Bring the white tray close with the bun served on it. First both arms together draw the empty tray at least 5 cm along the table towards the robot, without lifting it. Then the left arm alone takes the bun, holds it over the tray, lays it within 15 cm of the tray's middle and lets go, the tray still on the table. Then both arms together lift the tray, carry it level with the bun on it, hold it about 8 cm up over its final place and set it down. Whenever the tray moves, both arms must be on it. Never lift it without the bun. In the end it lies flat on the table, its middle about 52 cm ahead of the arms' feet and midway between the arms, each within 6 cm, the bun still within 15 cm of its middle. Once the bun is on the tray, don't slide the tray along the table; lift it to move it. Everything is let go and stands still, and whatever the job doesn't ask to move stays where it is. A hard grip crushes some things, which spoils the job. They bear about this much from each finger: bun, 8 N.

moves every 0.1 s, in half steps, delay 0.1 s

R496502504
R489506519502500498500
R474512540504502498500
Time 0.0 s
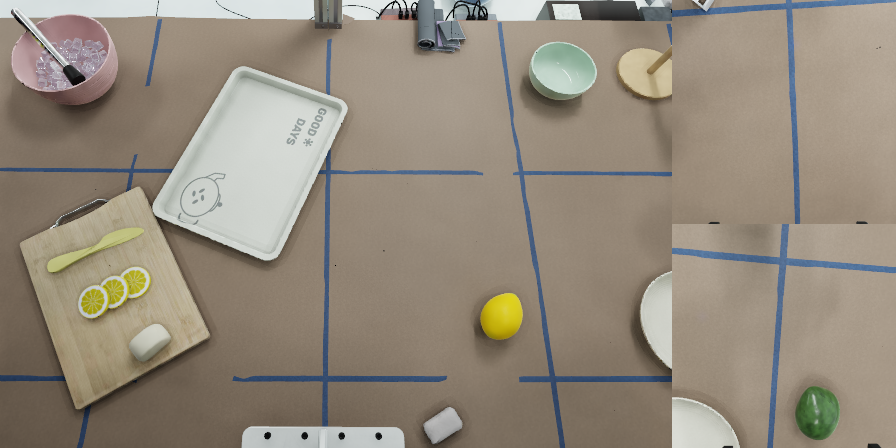C570 R697649307509599489599491506088 L294648300497599489600503493088

R456518567506502496500
R432528594508504496500
R405536620512506495500
R376546642514508495500
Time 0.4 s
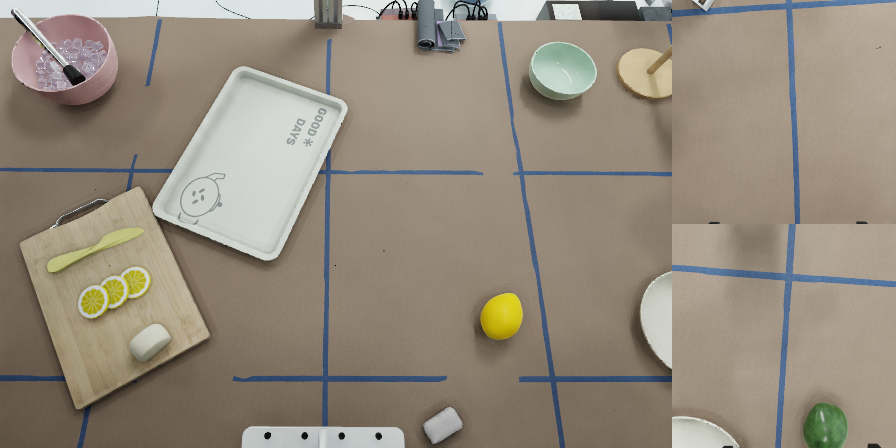C570 R691652316511599492599490505088 L294648300497599489600503493088

R345556660518508497500
R310566670520510499500
R344552632516508499500
R316558633516508503500
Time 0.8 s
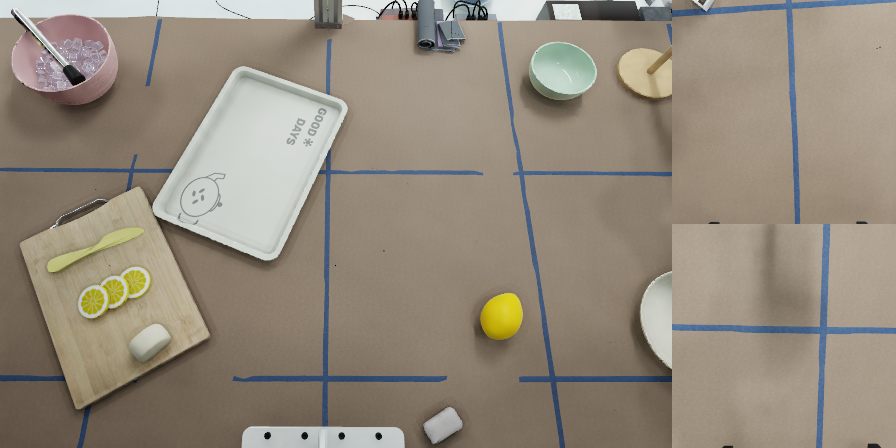C570 R673659335512599498599488500088 L294648300497599489600503493088

R284564631518510507500
R322552603514508507500
R280562608517510509500
R240568604517512515500
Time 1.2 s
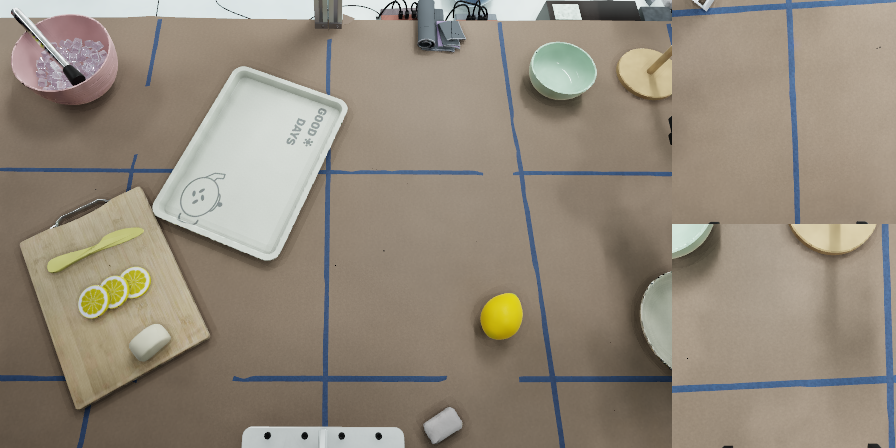C570 R653665347510599504599490496088 L294648300497599489600503493088

R285556581513510513500
R240562578515512517500
R305546552511510513500
R257552549511512519500
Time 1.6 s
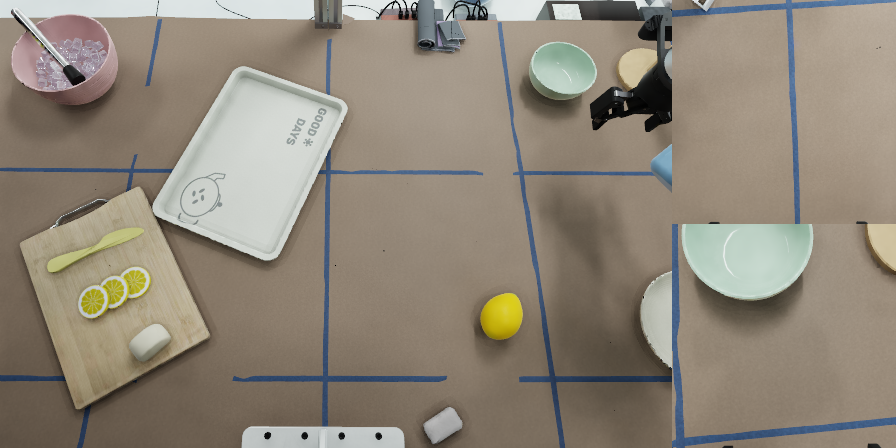C570 R625672358505599510600496491088 L294648300497599489600503493088

R210556538511514523500
R257546527509512521500
R216548515508514526500
R288534507505510520500
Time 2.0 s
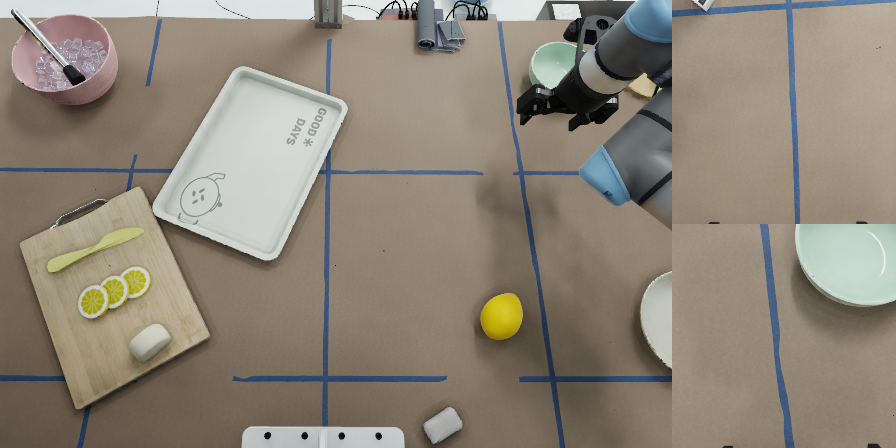C570 R595678364498599514599504486088 L294648300497599489600503493088

R247538493504514526500
R212536477504516530500
R262528476502514526500
R233526462500514530500
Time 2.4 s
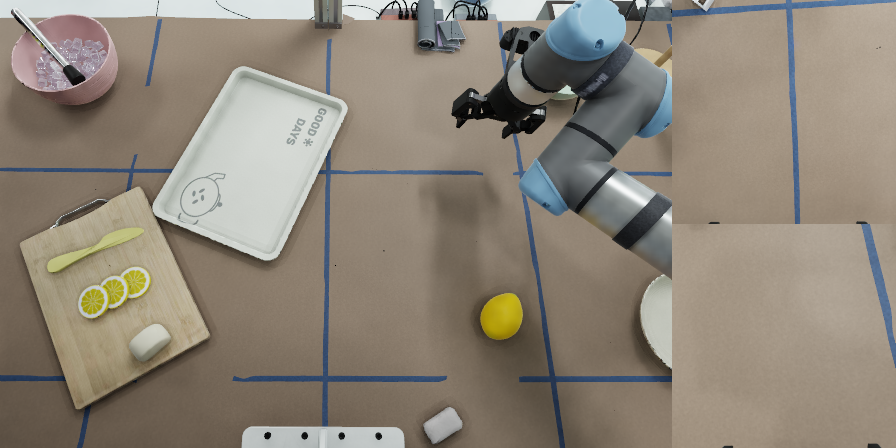C570 R561684363487598517597516480088 L294648300497599489600503493088

R222522447498516532500
R279516453498512526500
R268512442496514528500
R272506434494514528500
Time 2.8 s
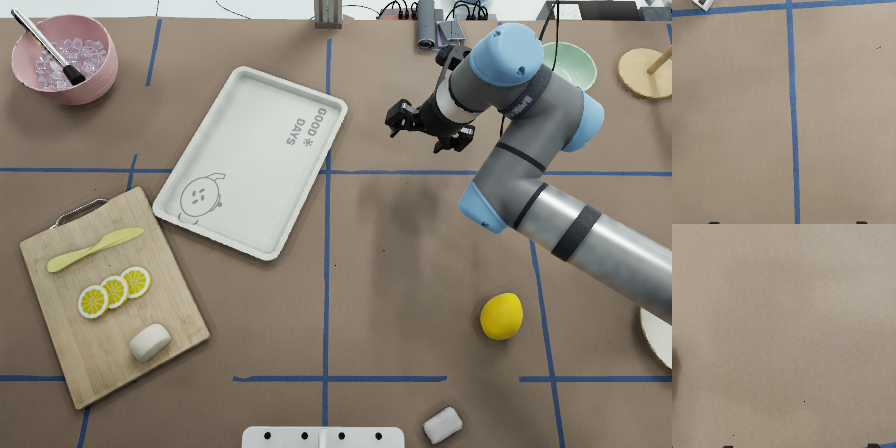C570 R535686358478596517593526475088 L294648300497599489600503493088

R271502428492514529500
R285498425492512527500
R318496433493510522500
R365496448495508518500
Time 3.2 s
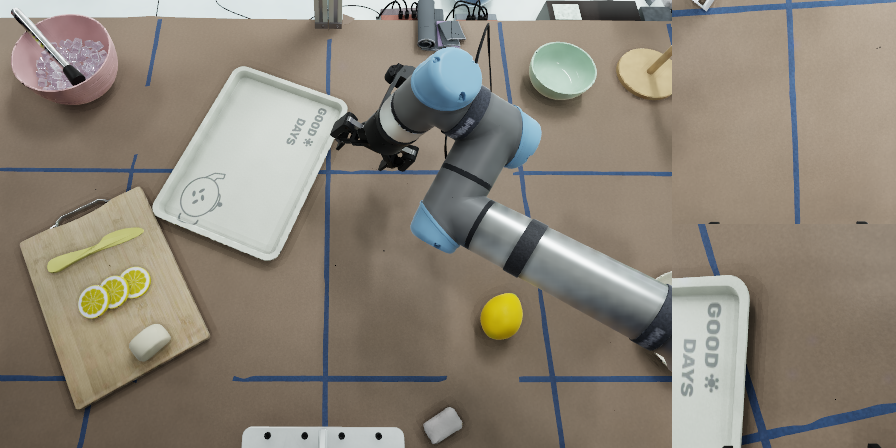C570 R506687349467593516587537468088 L294648300497599489600503493088

R412496465497506512500
R449498479498504508500
R473498490
R486498495
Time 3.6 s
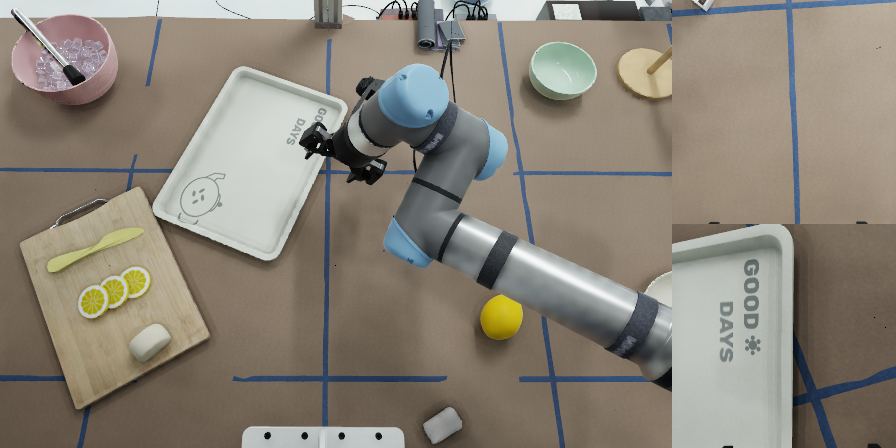C570 R496686345463592516585540466088 L294648300497599489600503493088

R492498496
R494498498
R496500498
hold
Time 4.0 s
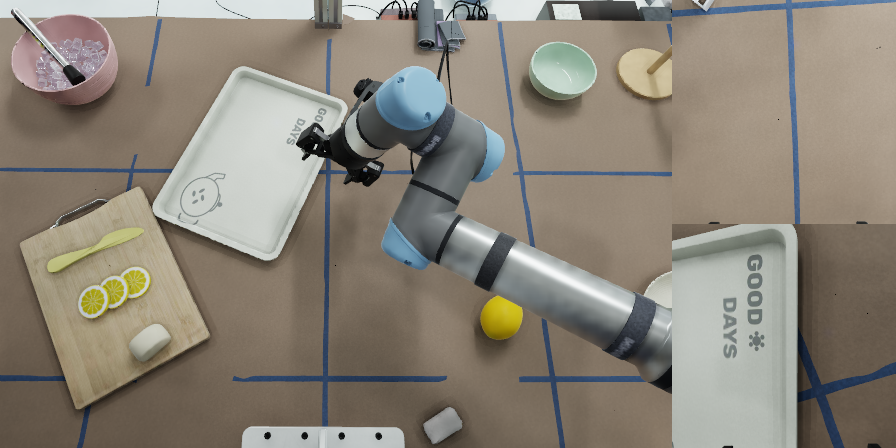C570 R495686345462591516584541465088 L294648300497599489600503493088

hold
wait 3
L506504506500506502500
L524512525500522506500
L553528551501546512500
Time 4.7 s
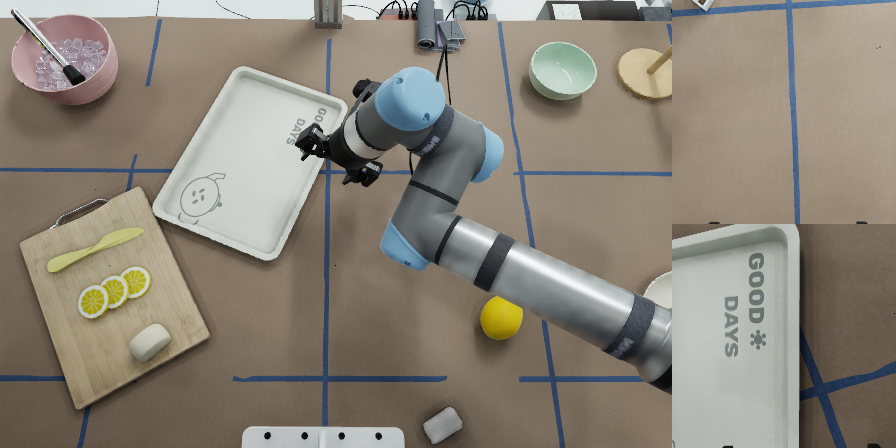C570 R495686345462591516584541465088 L294649301496599489600503492088

L593546585503576518500
L645566613505604522500
L705586636507628524500
L677570609507606518500
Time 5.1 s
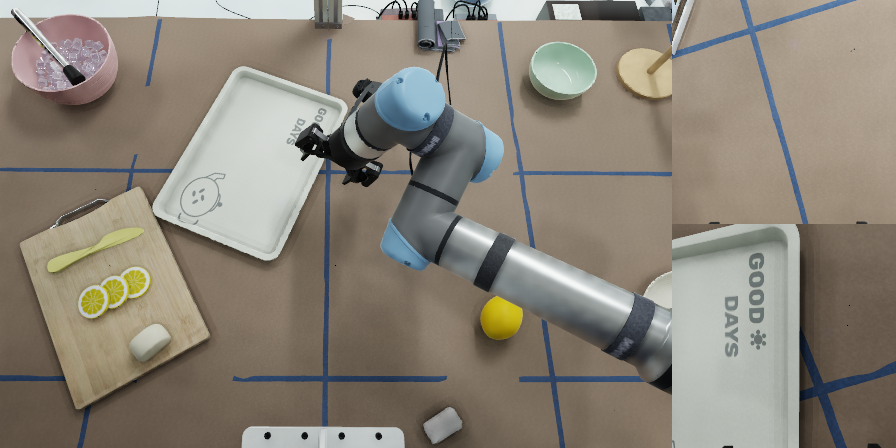C570 R495686345462591516584541465088 L304654309487599492593509465088

L729584610509618517500
L677562575509588511500
L741578576513606509500
L690560553510580505500
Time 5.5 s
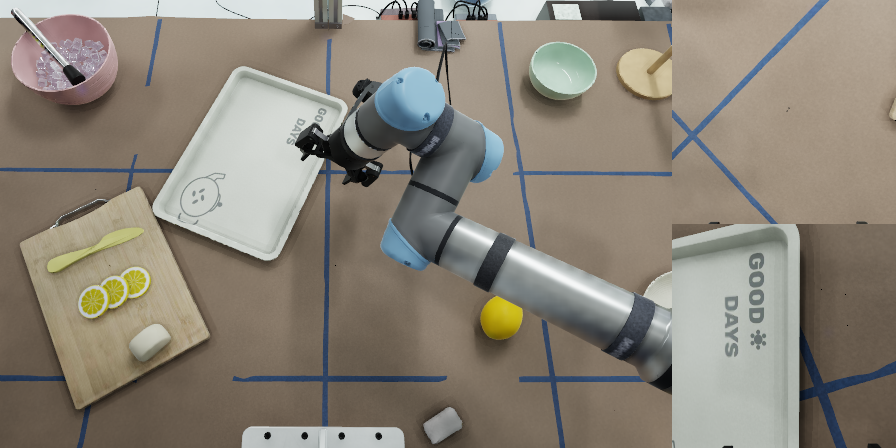C570 R495686345462591516584541465088 L328663323479598504567517428088

L763574546514600503500
L708556529510576501500
L779568515516596497500
L719550505512572497500
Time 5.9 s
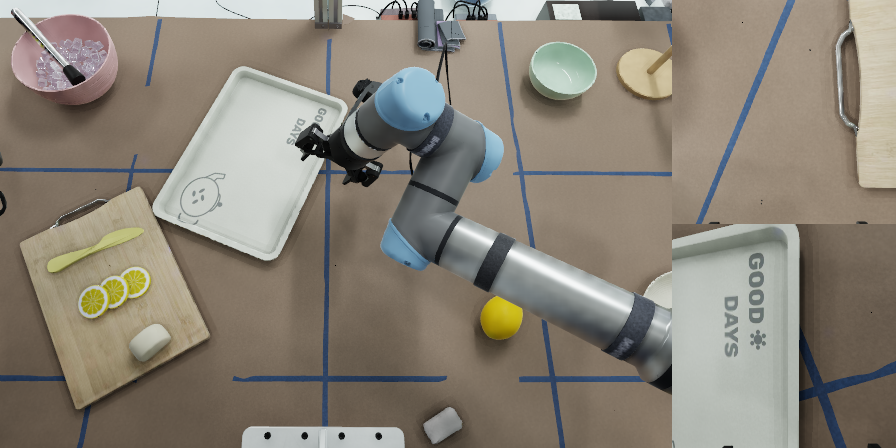C570 R495686345462591516584541465088 L355671329481597516535522409088

L783558483518588493500
L719542481514566493500
L772544457517578489500
L708530461513558491500
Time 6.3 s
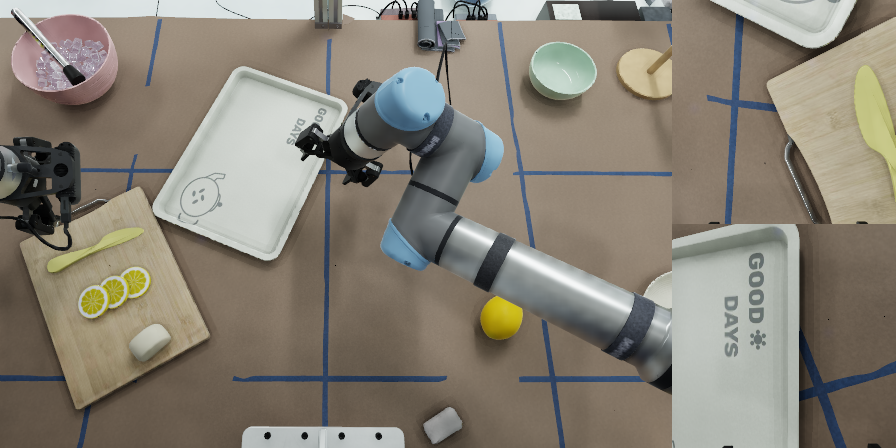C570 R495686345462591516584541465088 L384678328490596527504528404088

L745528439517564487500
L754524420517564483500
L704516432513552485500
L690510428513546485500
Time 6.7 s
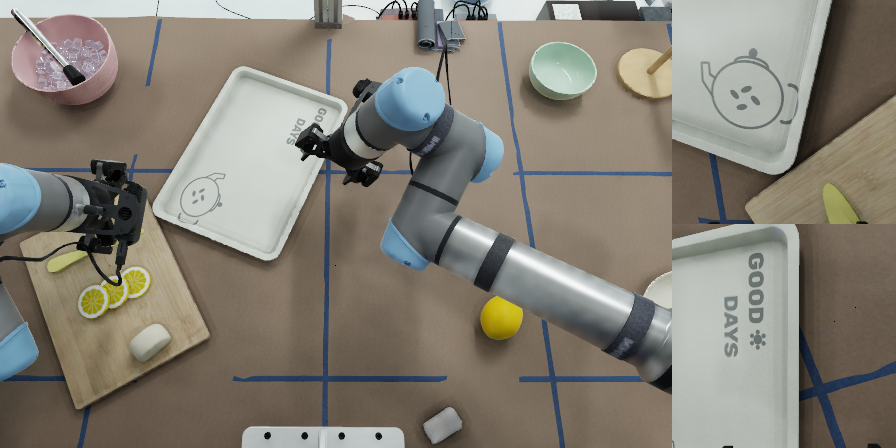C570 R495686345462591516584541465088 L413682322503594534480534408088

L645504441509536487500
L600502458508524492500
L562500472506516494500
L535500486504508498500
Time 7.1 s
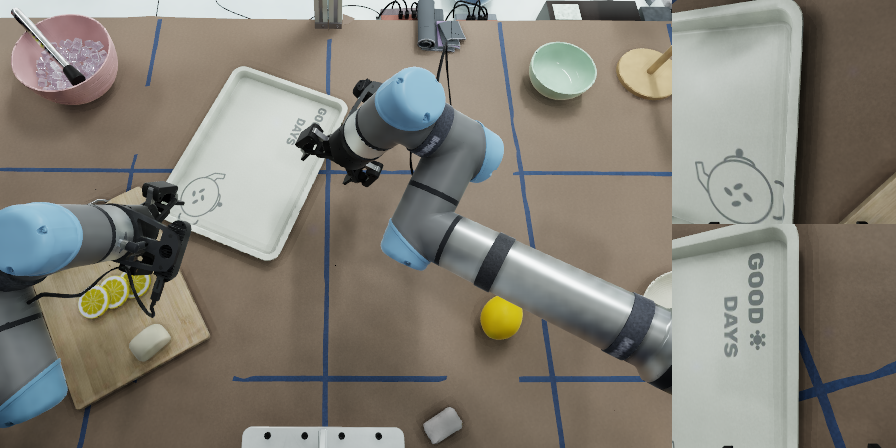C570 R495686345462591516584541465088 L433683314514592537467540415088

L518498493
L510498497
L506498498
hold
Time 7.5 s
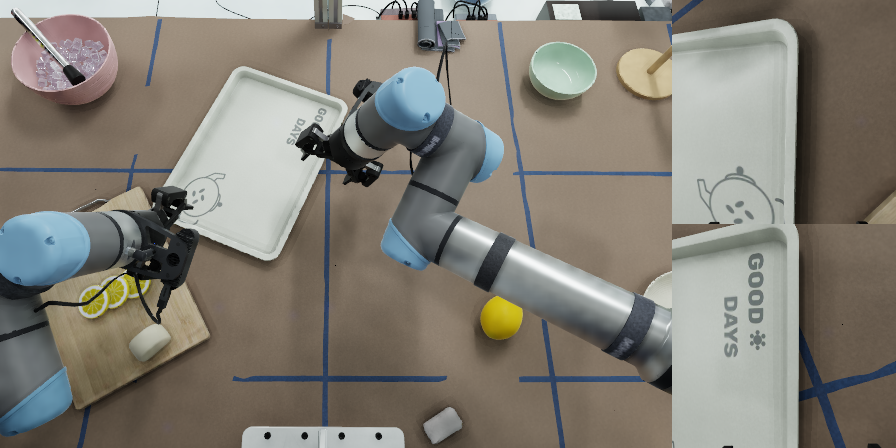C570 R495686345462591516584541465088 L435683313515591538465541416088

hold
hold
hold
hold
R496506502498500500460 L500510506498500500460
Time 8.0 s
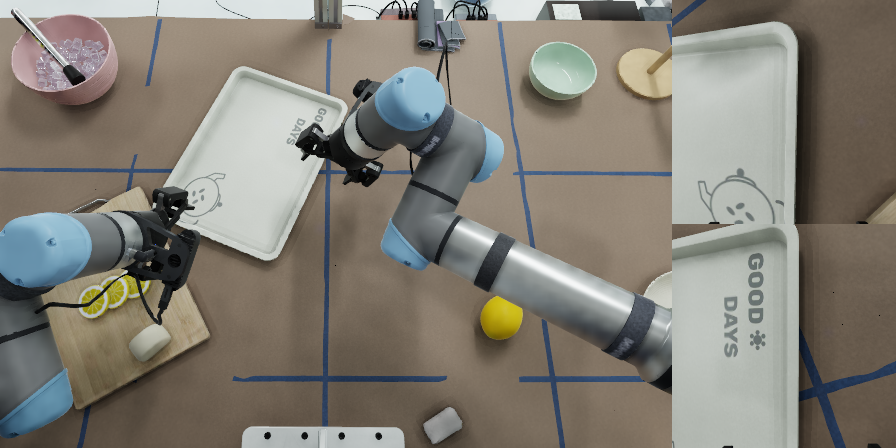C570 R495686345462591516584541465088 L435683313515591538465541416088

R492512502498500500460 L503518510498502500460
R492512502498500500460 L503518510498502500460
R488512505 L501522514
R486514505500500500460 L503524514500502500460
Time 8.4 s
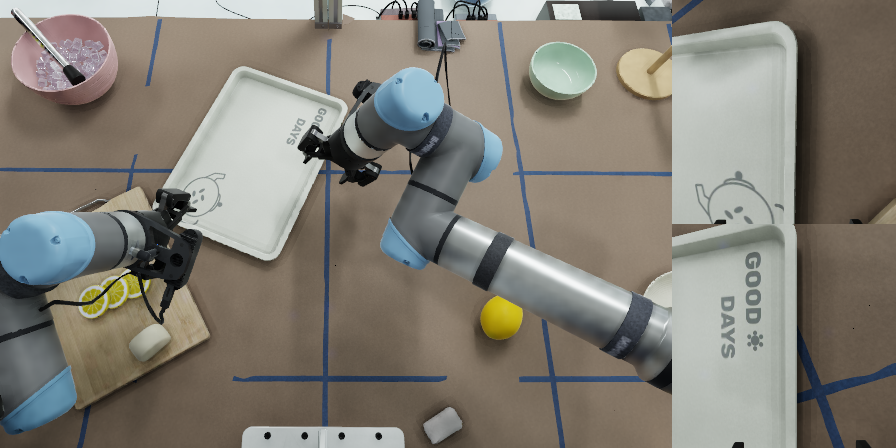C570 R495687345462591515584541465068 L435684313515591537465540416074

R486516503500500500466 L503526514500502500460
R488514503500500500478 L501520512500500500476
R488514501500500500478 L501520512500500500478
R488514501500500500486 L501518510500500500481
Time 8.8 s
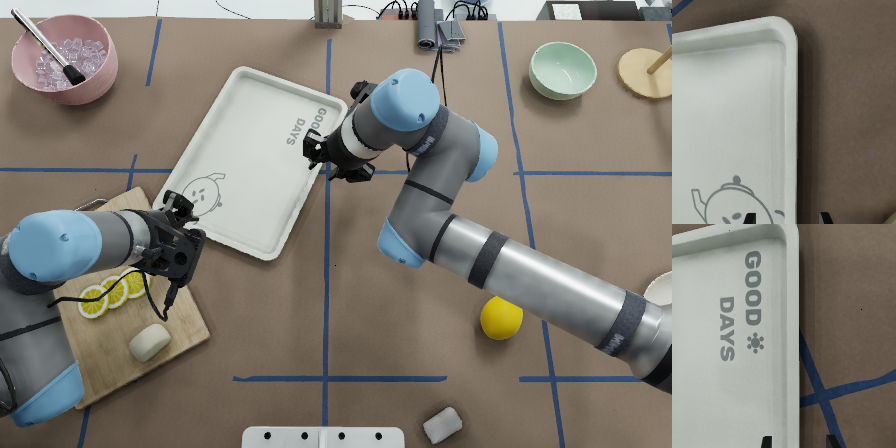C570 R494689346462591515584541465035 L436687315516592537464540416040

R488514501 L503518510500500498491
R488514499 L503518510
R488512499 L501516510
R488512499 L501516510
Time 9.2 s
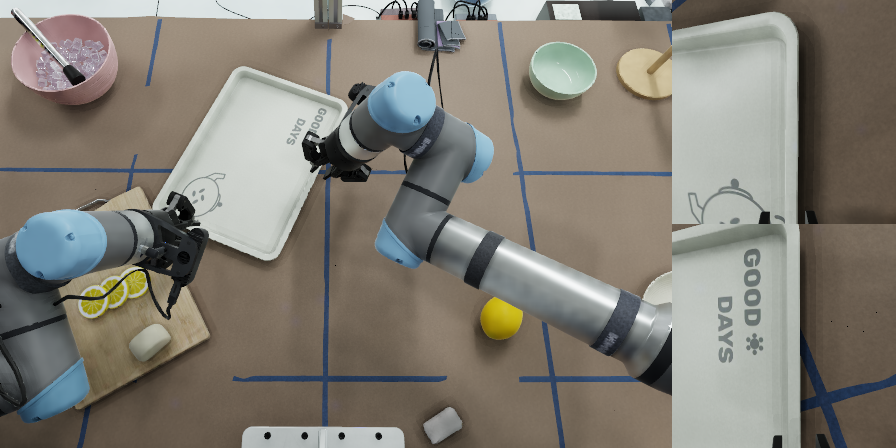C570 R493691346463591515584540465026 L436689316516591537464540416027

R490510499 L501514510
R490510499 L500514508
R490508499 L500512508
R490508499 L500512508500502500500
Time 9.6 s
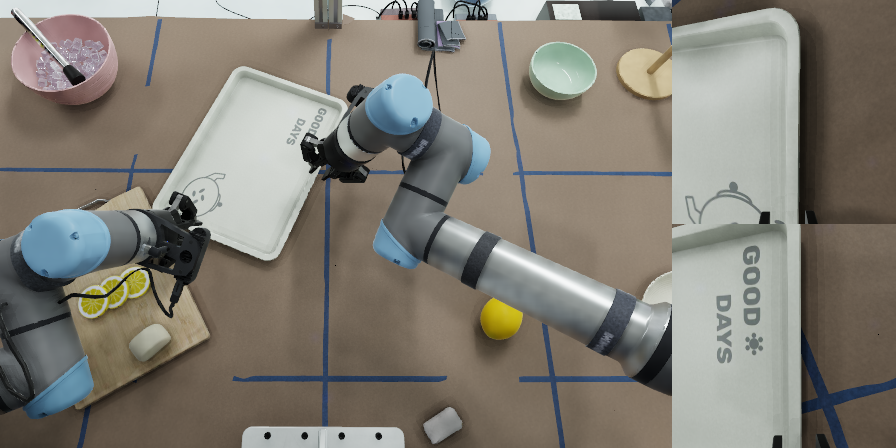C570 R492692347463591515584540465026 L437691316517591537464540416026

R490508499 L500510508
R492506498 L500510508
R492506498 L498508506
R492506498 L498508506
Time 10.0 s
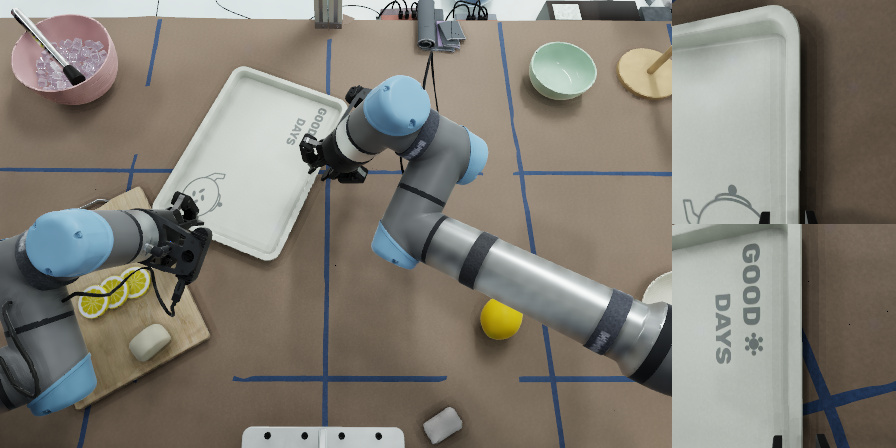C570 R492693347463591515584540465026 L437692317517591537464540416026

R492506498 L498508506
R492506498 L498508506
R492506498 L498508506
R492504498 L498508506
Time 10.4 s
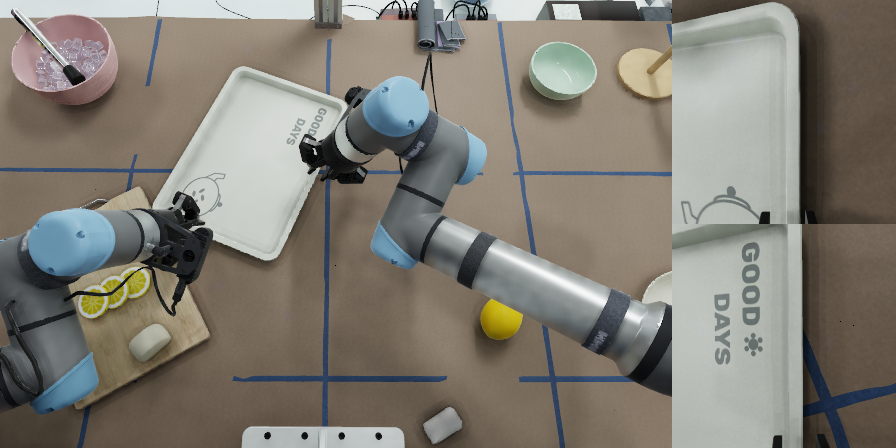C570 R492694347463591515584540465026 L437693317517591537463540416026

R492504498 L498508506
R492504498 L500508506
R492506498 L500508506
R492506496 L500506506
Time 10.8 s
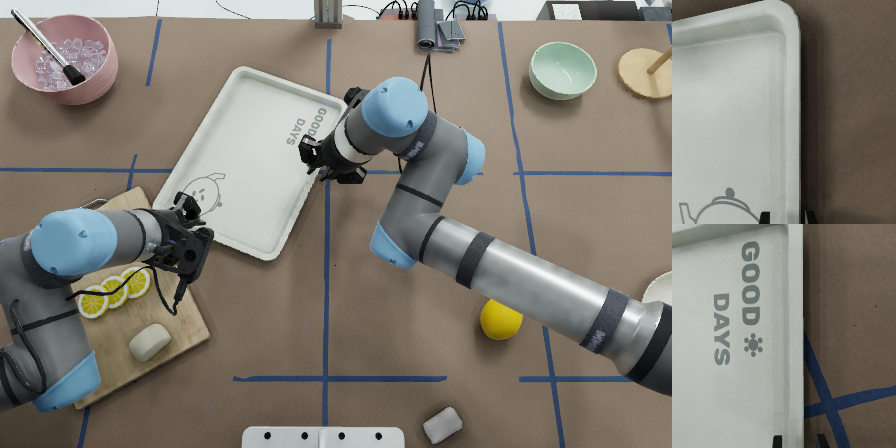C570 R491694347463591515584540465026 L437694318517591537463540416026

R494504496 L498504504
R494502496 L498504504
R494502496 L498502504
R494500496 L498502502
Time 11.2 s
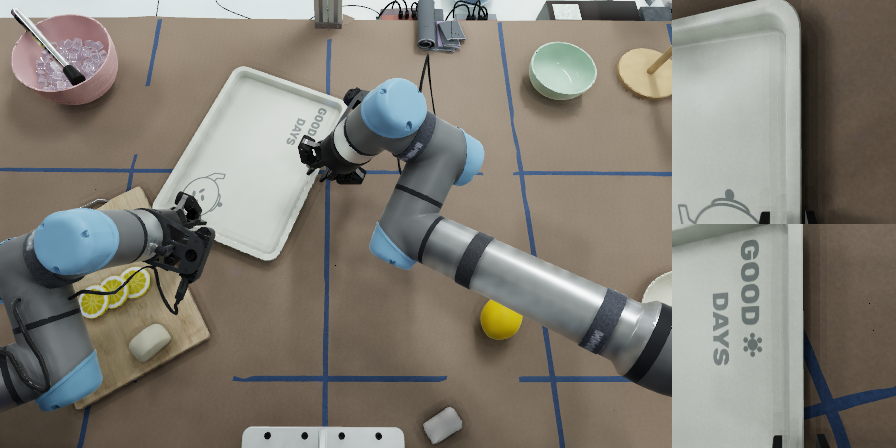C570 R491695347463591515584540465026 L437695318517591537463540416026

R494500498
R496500498
hold
hold
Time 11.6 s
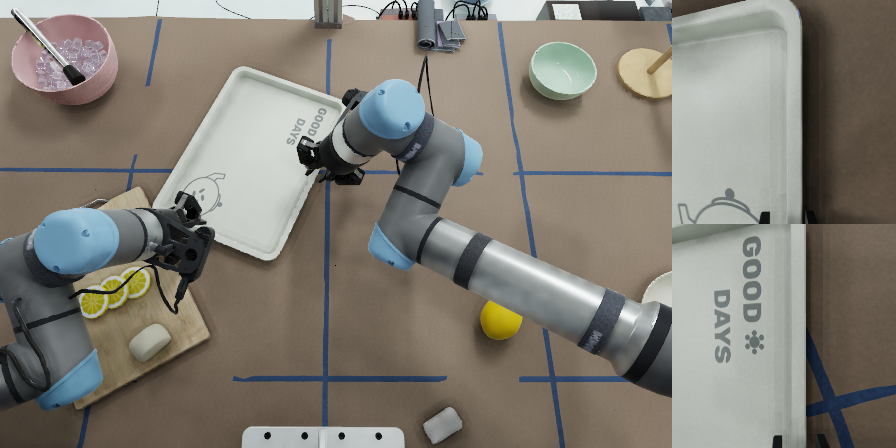C570 R490695347462591515584541465026 L437695318517591537463541416026

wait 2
R500502502 L500502500
R500504502 L500504498
R500504502 L498504498
R500506500 L498506498
R500506500 L498508496
R498506500 L498510496
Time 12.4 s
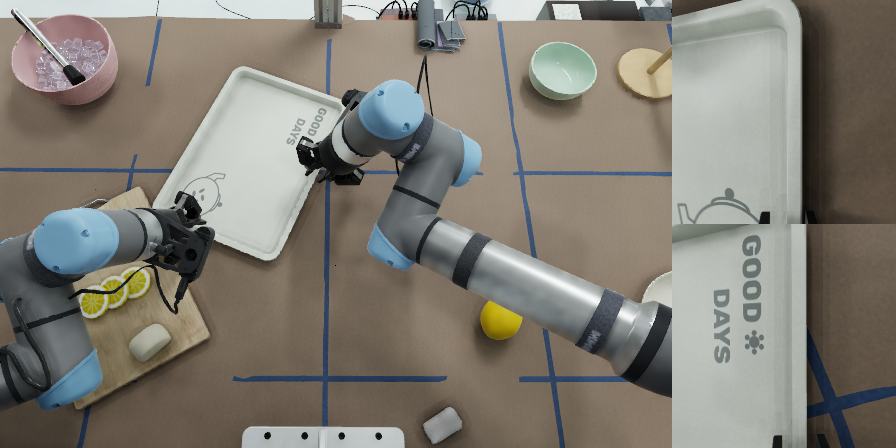C570 R490695347462591515584541465026 L437695318517591537464541416026

R498506500 L500510496
R498504500 L500508496
R498504500 L500508498
R498506500 L502508498
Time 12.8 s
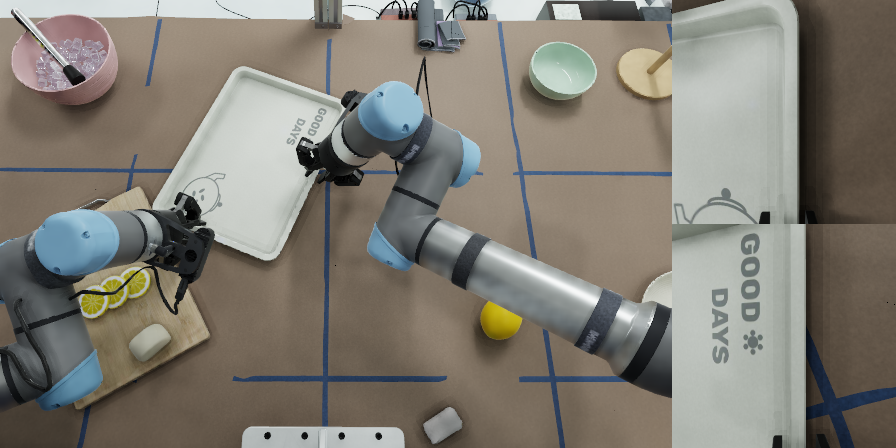C570 R490696347462591515584541465026 L437696318517591537464541416026

R498506500 L502508500
R498506500 L502508500
R496506502 L504508500
R496506502 L504506500
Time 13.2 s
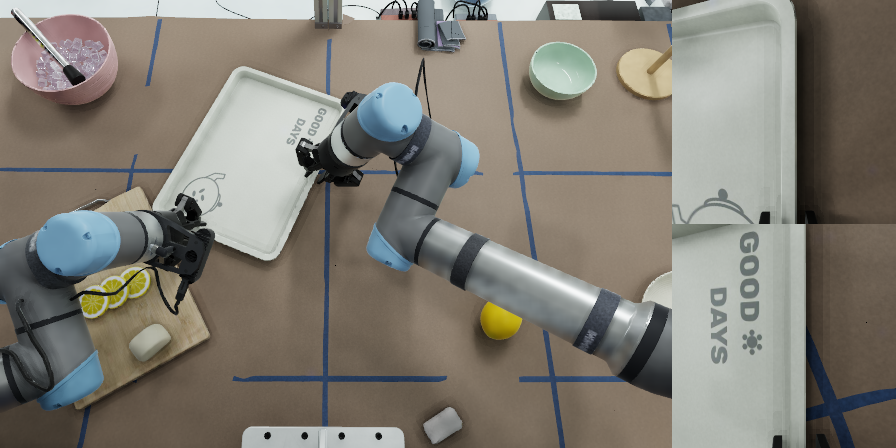C570 R490697347462591515584541465026 L437697318517591537464540416026

R496506502 L504506502
R496506500 L504506502
R498508500 L504506502
R498508500 L504508502
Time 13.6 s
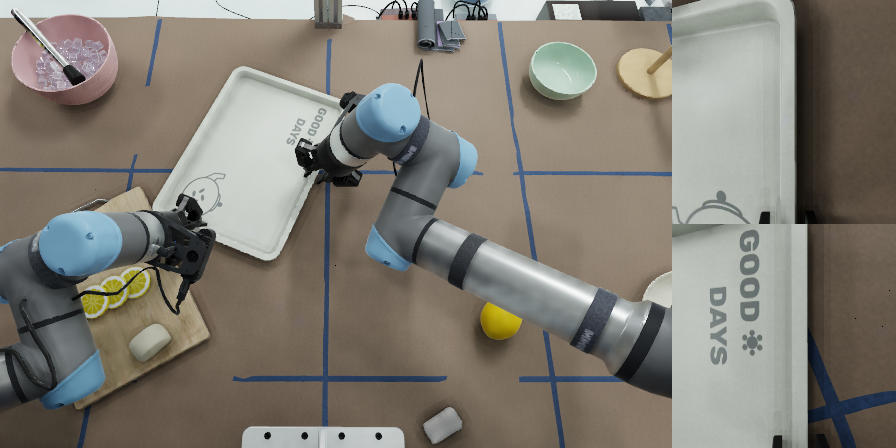C570 R489698347462591515584541465026 L437698319517591537464540416026

R498508500 L504508502
R498506500 L502506502
R498506502 L502506502
R500500500 L500500500
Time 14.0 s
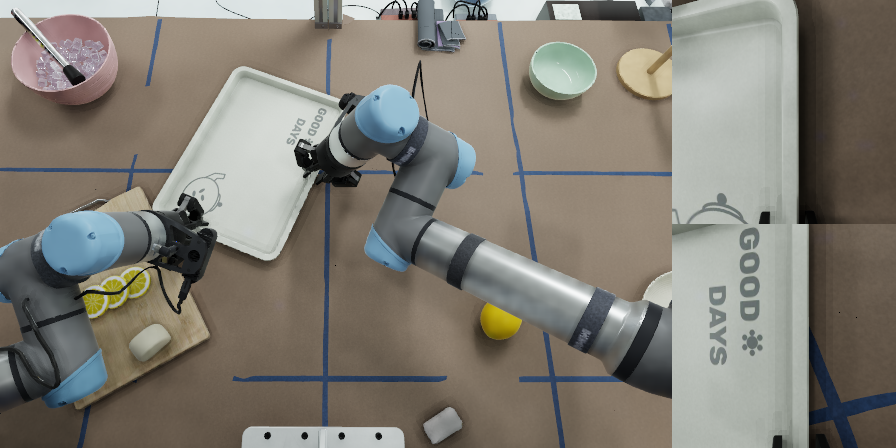C570 R489698347462591515584541465026 L437698319517591537464541416026

R500500500 L500500500
R502498500 L498498500
hold
hold
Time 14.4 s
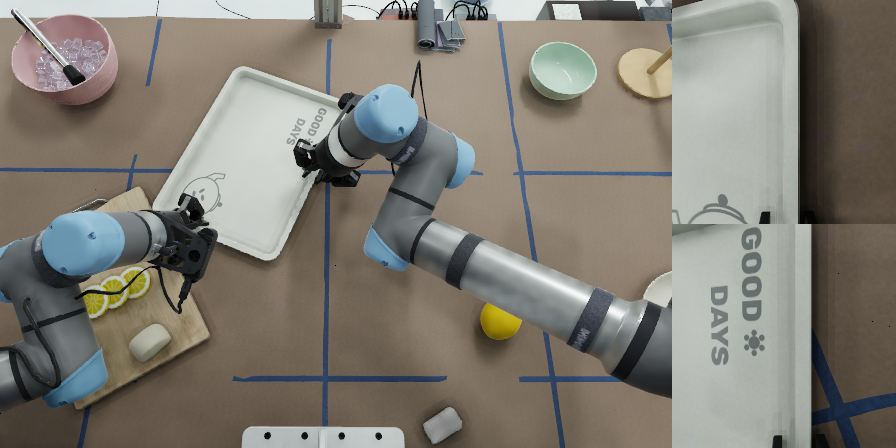C570 R489698347462591515584541465026 L438698319517591537464541416026

hold
hold
hold
R502500500500500500474 L502498500500500500474
R502500500500500500474 L502498500502500500474
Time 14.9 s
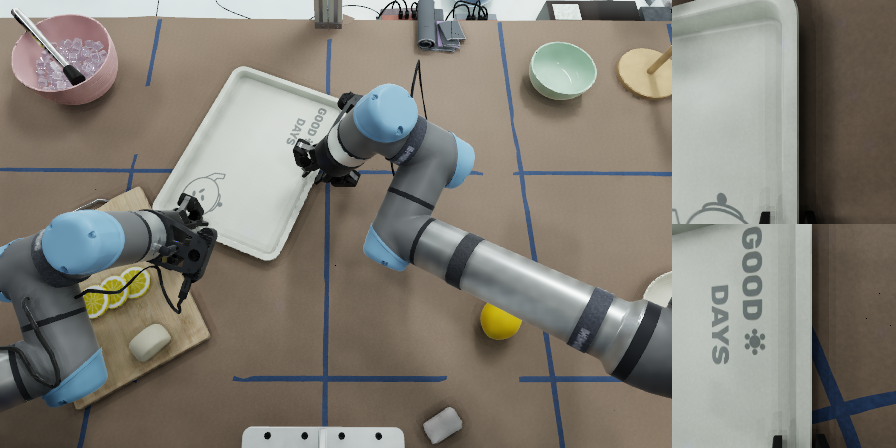C570 R489698347462591515584541465026 L437698319517591537463540416026

R504502500500500500474 L502500500502500500474
R504502500
R502500502500500500486 L502500498500500500482
R500500500500500500488 L502500498500500498490
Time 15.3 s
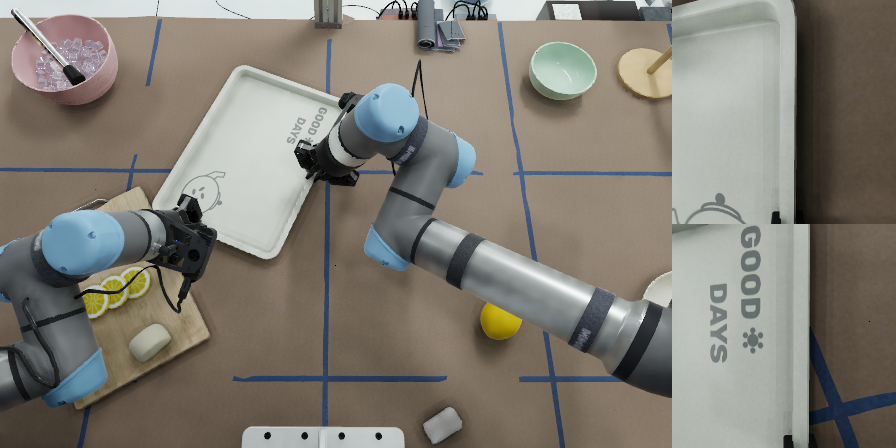C570 R489698347462591515584541465012 L437698319517591537464541416011

R500500500500500500488 L502500498500500498490
R500500500500500500488 L502500498500500498490
hold
hold
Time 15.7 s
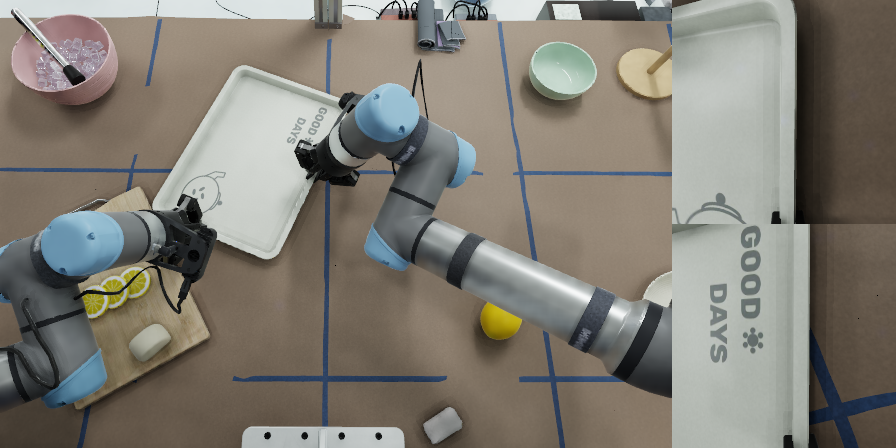C570 R489698347462591515584541465012 L437698319517591538464541416011

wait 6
R504498498498498500490 L509500491496498500490
R512498493496494498490 L519498485494496498490
R512498493496494498490 L519498485494496498490
R515498491498492498490 L525498480496494498490
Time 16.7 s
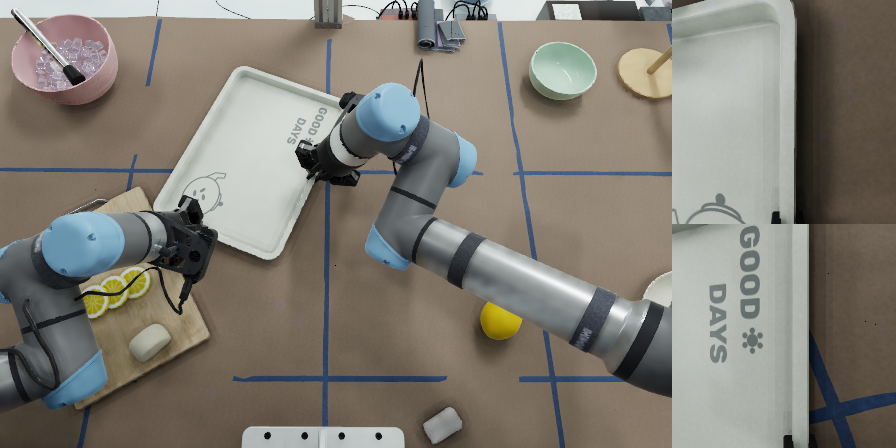C570 R490698347462592514585540465012 L438698318517591537465541416011

R517498491498492498490 L529498476498492500490
R521498491500490500490 L532498474500490500490
R523498491500490500490 L534498472500490500490
R523496491500490500490 L536498472500488500490
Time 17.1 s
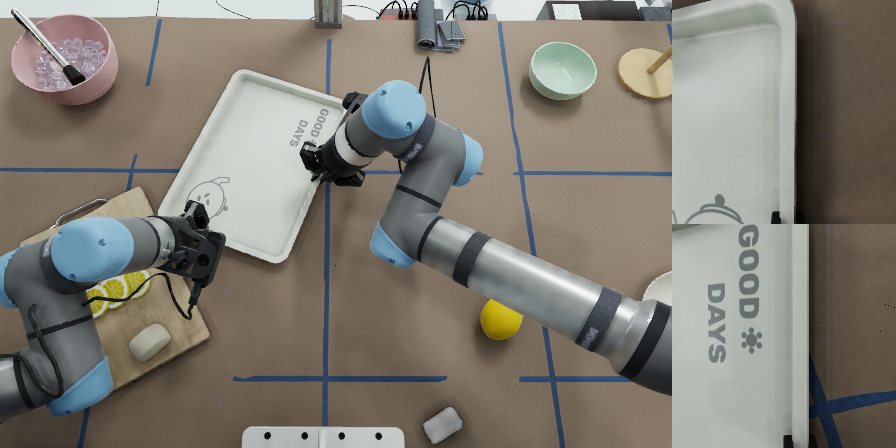C570 R492698346462592512586539468012 L442698315517592536467540414011

R519496491500492500490 L529498478500490500490
R519498491500492500490 L531498478500490500490
R519498491500492500490 L531498478500490500490
R519498491500490500490 L533500476500490502490
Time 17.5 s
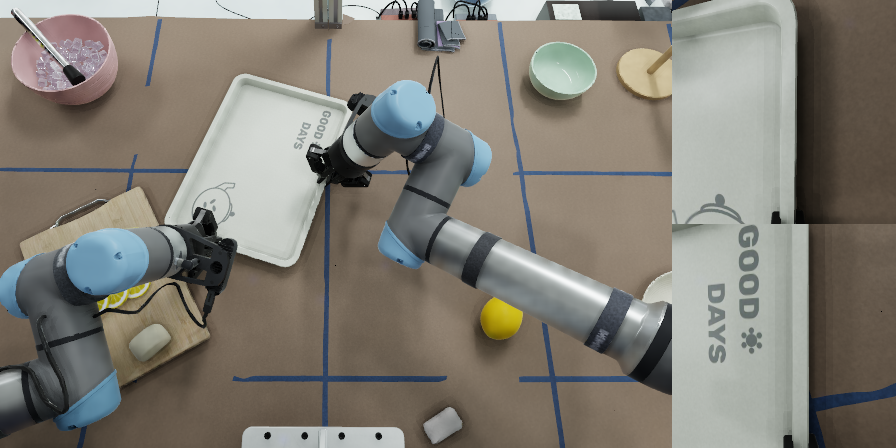C570 R495698345462592511587539471012 L446698312515592537471540413011

R521498491500490500490 L536500474500490502490
R521498489500488500490 L536500472500490502490
R523498489500488500490 L538500472500490500490
R523498489500488500490 L538498472500488500490
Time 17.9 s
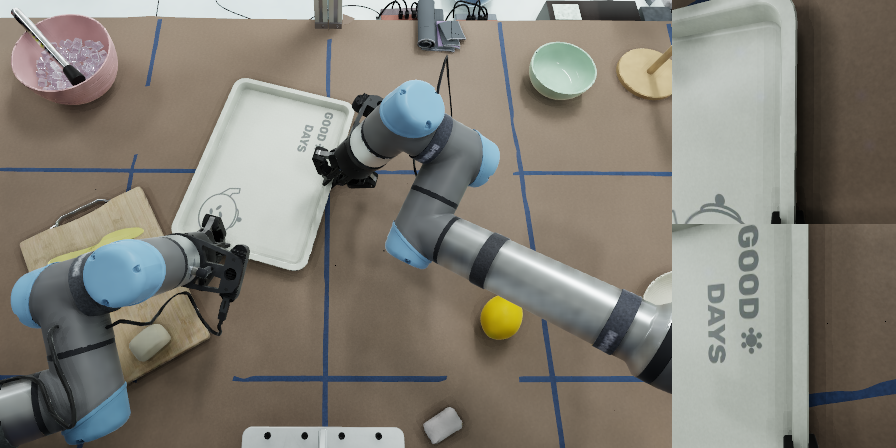C570 R498698344462592509588539475012 L450698309514592537475540412011

R523498489500488500490 L538498472500488500490
R517498491500492500490 L531498478500490500490
R517498491500492500490 L531498480500492500490
R517498491500492500490 L531498480500492500490
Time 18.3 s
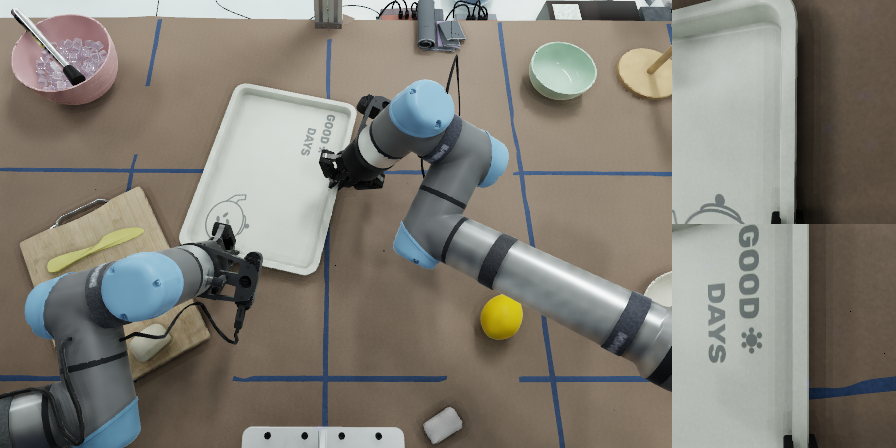C570 R501698342461592507590539479012 L454698306512592538479540411011

R519498491500490500490 L533500478500490500490
R519498491500490500490 L537500476500490502490
R521498489500488500490 L538500474500488502490
R521498489500488500490 L538498474500488502490
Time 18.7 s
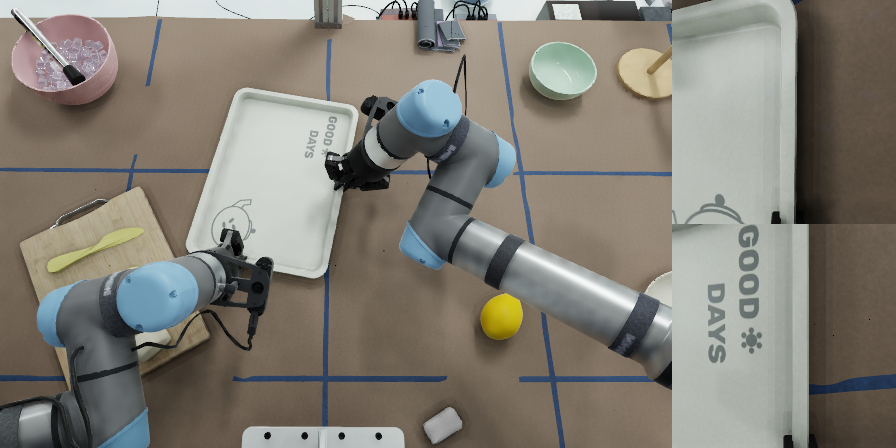C570 R503698341461592506590539482012 L458698303511592538482540410011

R521498489500488500490 L538498474500488500490
R519498489500490500490 L537498476500490500490
R515498491500492500490 L529498480500492500490
R513498491500492500490 L527498482500492500490
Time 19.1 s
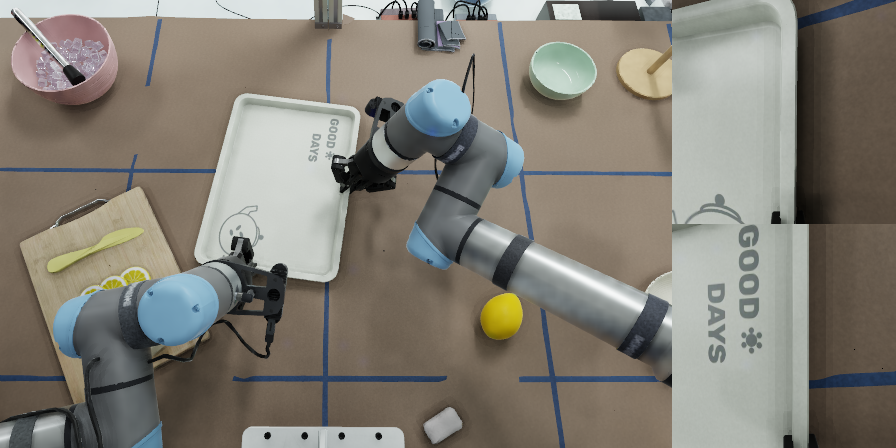C570 R506698340461592504591539487012 L463698299509592539486539409011

R514498493500492502490 L525498484500492500490
R512498493500492502490 L525498484500492500490
R512498493500494502490 L523500487500494500490
R512498493500494500490 L523500487500494502490
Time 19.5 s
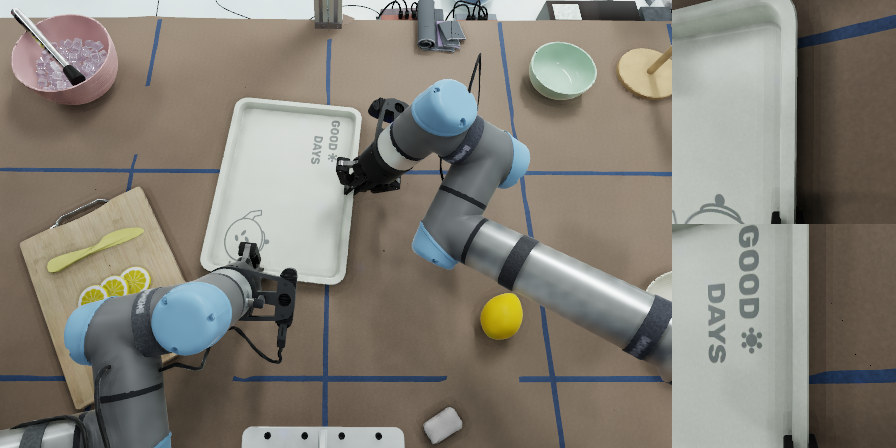C570 R508698339461592503591539490012 L466698297508592539489539409011

R510498493 L521500489
R510498493500494500490 L517500489500494502490
R508498494 L515500491
R506498496 L514500493
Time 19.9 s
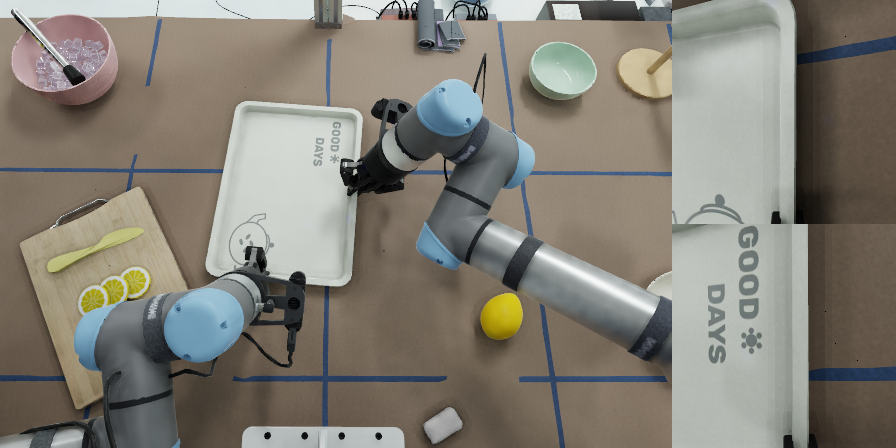C570 R509698339461592502592539492012 L469697295507592539491539408011

R506498496500496500490 L512500493500496500490
R504498496 L512500495
R504498496 L510500495
R504498496500496500490 L510500495500496500490
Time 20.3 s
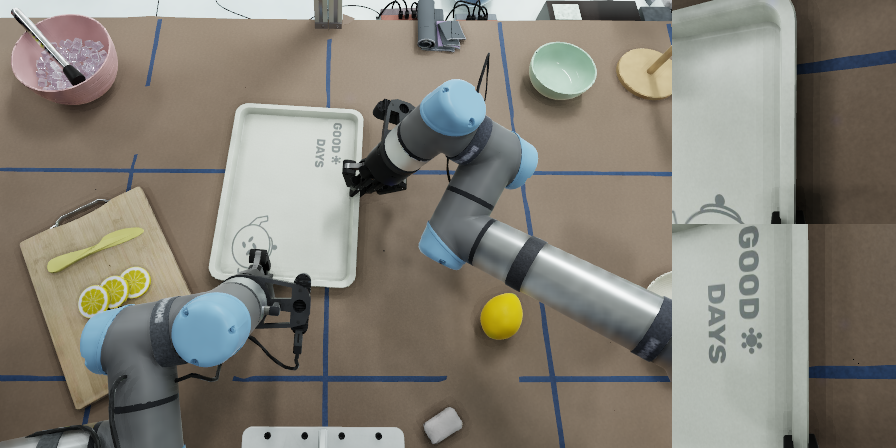C570 R510698338461592502592539493012 L470697294506592539493539408011

R502498496 L508500496
R502498498 L508500496
R502498498 L506502498
L506502498
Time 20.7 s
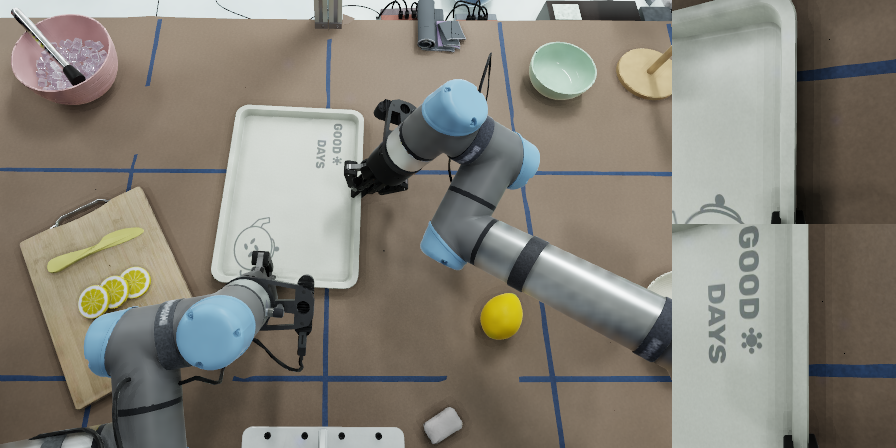C570 R511698338461592501592539494012 L471697294506592539494539408011

R502498498498498500490 L506502498502498502490
L506500498
R502498498 L506500498
R502498498500498500490 L506500498500498502490
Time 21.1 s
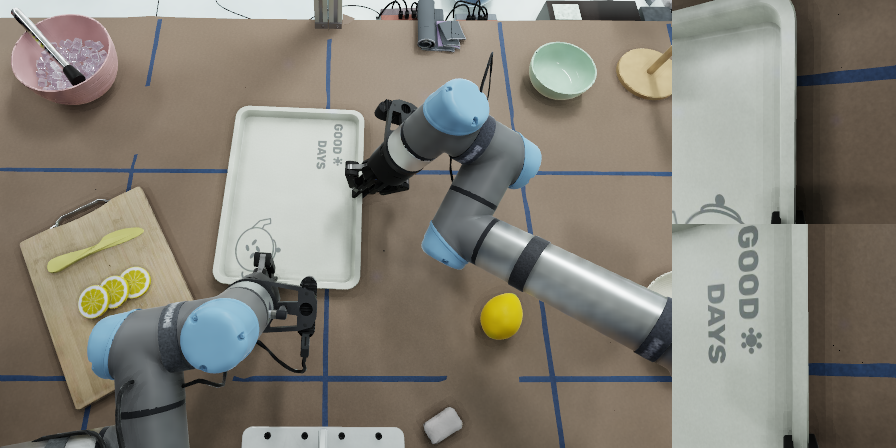C570 R511698338461592501592539495012 L472697293506592539495540408011

L506500498
R502498498 L506500498
R500498498500496500490 L506502498500496500490
L504502498
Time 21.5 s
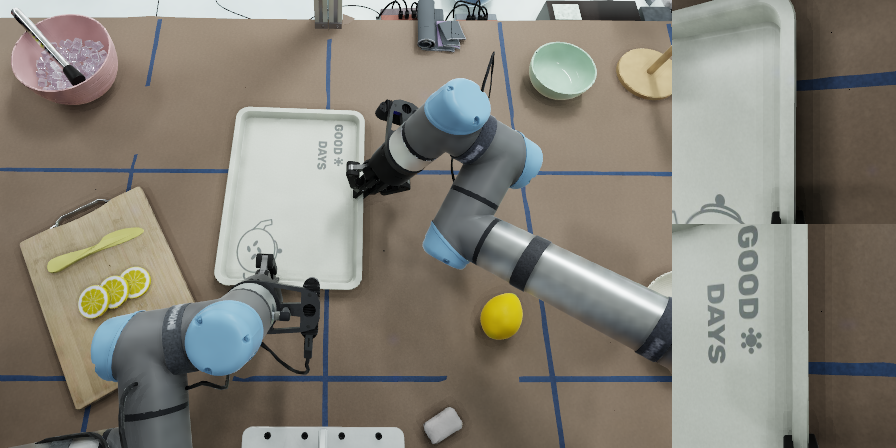C570 R512698337461592500592539495012 L473697292505592539495540408011

hold
hold
hold
hold
